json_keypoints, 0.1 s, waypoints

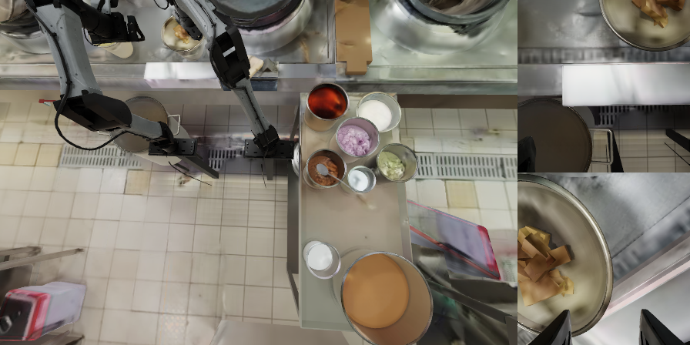R 399 82 206, 31 15 -94, -64 -70 -32, 44. L 272 256 317, 45 0 -89, 2 -100 2, 98. Camera -263 -228 870, 19 7 -98, 4 -100 -6
{"right": {"points": [361.6, 64.8, 319.2, 419.1, 105.0, 216.7, 378.0, 60.0, 196.1]}, "left": {"points": [218.8, 256.7, 424.4, 273.9, 197.0, 318.1, 271.1, 315.2, 316.1]}}

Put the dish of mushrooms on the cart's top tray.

{"right": {"points": [361.3, 65.9, 317.3, 419.0, 105.8, 214.7, 377.7, 60.0, 194.2]}, "left": {"points": [218.8, 256.7, 424.5, 273.9, 197.0, 318.3, 271.2, 315.2, 316.3]}}
